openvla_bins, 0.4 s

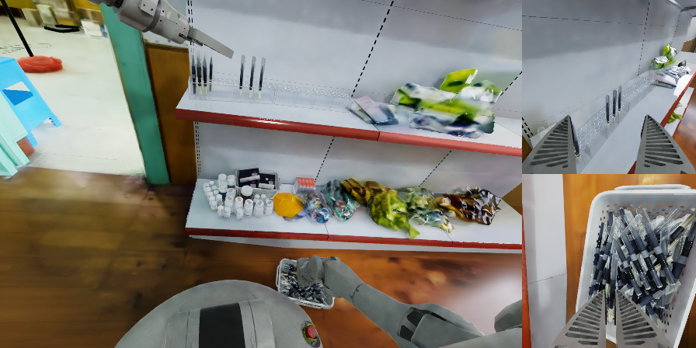R 162 454 958, -14 47 87, -1 88 -48, 14. L -129 -351 585, 56 -6 83, 72 52 -45, 119. Base. Head -14 42. Camera 1047, 14 -75 -65

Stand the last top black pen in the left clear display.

127 137 131 132 139 138 32 128 128 128 128 128 128 254 128 128 128 128 128
